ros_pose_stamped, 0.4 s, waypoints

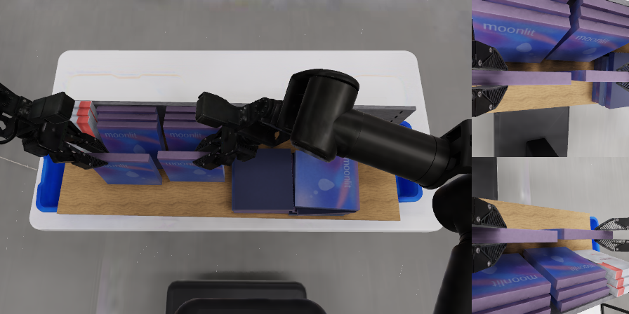R 397 89 264, -7 64 -76, 100 -1 -10, 18. L 394 315 259, -10 -50 -86, -99 0 12, 18. Camera 165 3 1002, 30 1 -95, 2 -100 0
right_pose: {position: {x: 0.3966, y: 0.0890, z: 0.2641}, orientation: {x: -0.678, y: -0.649, z: -0.211, w: 0.272}}
right_gripper: {position: 0.0182}
left_pose: {position: {x: 0.3935, y: 0.3146, z: 0.2586}, orientation: {x: 0.691, y: -0.672, z: 0.143, w: 0.223}}
left_gripper: {position: 0.0183}

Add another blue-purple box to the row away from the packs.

right_pose: {position: {x: 0.4141, y: 0.0893, z: 0.2521}, orientation: {x: -0.679, y: -0.649, z: -0.210, w: 0.273}}
right_gripper: {position: 0.0000}
left_pose: {position: {x: 0.4110, y: 0.3139, z: 0.2462}, orientation: {x: 0.691, y: -0.672, z: 0.142, w: 0.224}}
left_gripper: {position: 0.0000}
